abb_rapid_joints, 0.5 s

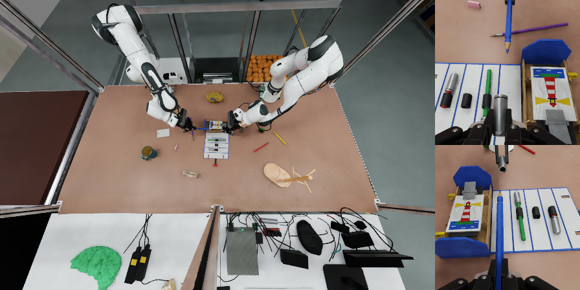R joints 46 4 -12 -143 87 146 -128, 395 -166 133, 4 69 -72, 100 -7 -2, 10. L joints 28 41 -65 -135 14 172 52, 414 72 132, -2 -63 -78, -100 4 0, 17. Camera 859 38 1039, -33 -2 -94, 0 100 -2
T_ROB_R: MoveAbsJ [45.5,4.5,-11.8,-142.8,86.8,146.0,-127.8], vmax, fine, tool0;
T_ROB_R: g_MoveTo 10.0;
T_ROB_L: MoveAbsJ [28.0,40.5,-65.5,-135.2,14.3,172.5,52.3], vmax, fine, tool0;
T_ROB_L: g_MoveTo 17.0;

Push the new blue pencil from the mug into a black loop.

T_ROB_R: MoveAbsJ [46.9,8.6,-9.8,-138.3,90.7,146.8,-129.5], vmax, fine, tool0;
T_ROB_R: g_MoveTo 0.0;
T_ROB_L: g_MoveTo 0.0;
